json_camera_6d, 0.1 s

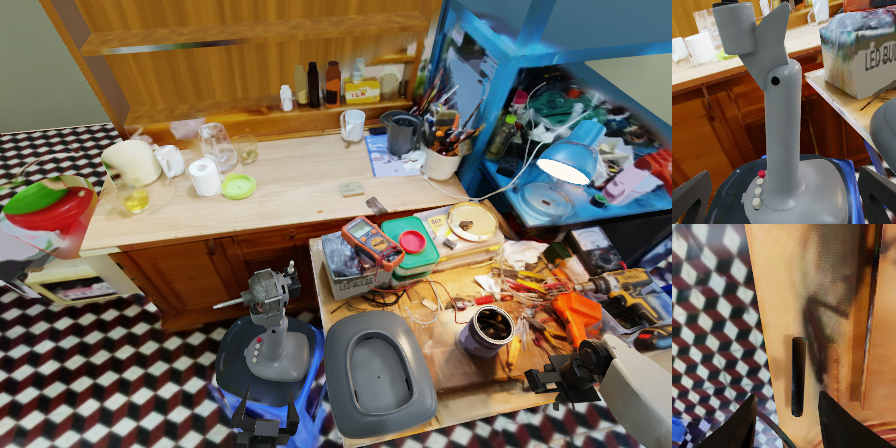R 537 408 815, 0 69 72, -7 -72 69, 39. L -147 372 731, 0 -71 71, 97 16 16, 89. Base. Camera 929, 0 -63 -78
{"right": {"position": [0.537, 0.408, 0.815], "rotation": [-0.998, 0.048, -0.048, -0.068, -0.722, 0.688], "gripper": 0.039}, "left": {"position": [-0.147, 0.372, 0.731], "rotation": [0.228, -0.688, -0.688, 0.974, 0.164, 0.158], "gripper": 0.089}, "base": [0.000, 0.000, 0.000]}

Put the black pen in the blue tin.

{"right": {"position": [0.538, 0.406, 0.815], "rotation": [-0.998, 0.050, -0.047, -0.069, -0.724, 0.686], "gripper": 0.038}, "left": {"position": [-0.147, 0.373, 0.732], "rotation": [0.227, -0.690, -0.688, 0.974, 0.163, 0.157], "gripper": 0.089}, "base": [0.000, 0.000, 0.000]}
